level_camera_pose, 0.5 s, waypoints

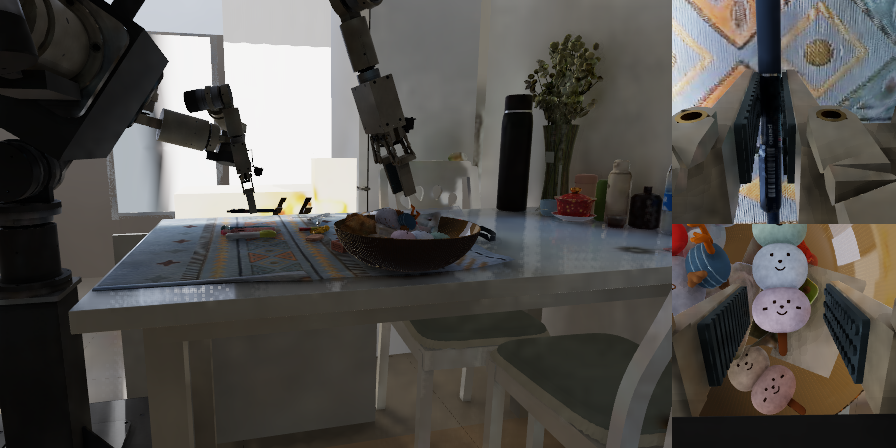R 114 65 745, 32 94 10, 31 0 -95, 36. L -235 166 1214, 18 98 5, 20 1 -98, 9. Camera 214, 0 17 99, 100 0 0
R528516436532594510531500405036 L441541553518598505520501402009

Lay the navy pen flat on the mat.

R528516436533594511531500405036 L438541554519598504522500402001
